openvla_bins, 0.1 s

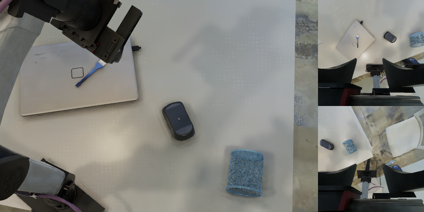R 328 186 456, 29 -3 96, 79 57 -22, 87. L -111 -120 586, 27 -1 96, 80 56 -22, 87. Camera 811, 0 -37 -93

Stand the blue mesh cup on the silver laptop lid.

128 128 128 128 128 128 255 132 133 129 134 128 131 139
